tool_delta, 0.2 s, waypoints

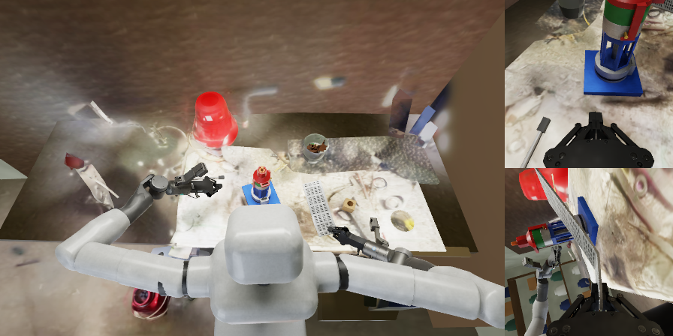R 299 1040 343, -78 31 54, 17 94 -29, 3. L -142 1012 525, 82 50 28, 33 0 -95, 0. Camera 1135, -1 86 52, 100 1 0

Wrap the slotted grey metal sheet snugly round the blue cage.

R554469551503489453497 L500500500500499500500
